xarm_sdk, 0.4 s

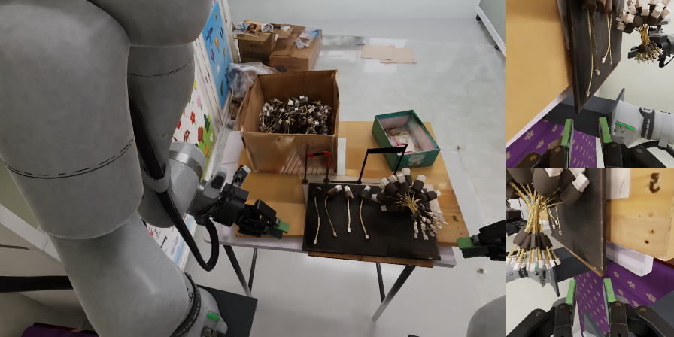R 263 -285 58, -11 86 -49, 2 -49 -87, 29. L 231 111 56, 1 -89 -46, 4 -46 89, 29. Camera -102 2 710, 59 26 -76, 25 -96 -13
right.set_servo_cartesian([262.8, -284.5, 57.5, -119.4, 2.1, 6.3])
right.set_gripper_position(293)
left.set_servo_cartesian([231.0, 111.2, 56.3, 117.2, 1.7, 1.4])
left.set_gripper_position(284)

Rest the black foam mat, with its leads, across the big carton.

right.set_servo_cartesian([266.6, -279.0, 47.3, -115.2, -0.2, 4.3])
right.set_gripper_position(292)
left.set_servo_cartesian([221.0, 102.9, 46.7, 115.2, 0.0, 3.4])
left.set_gripper_position(288)
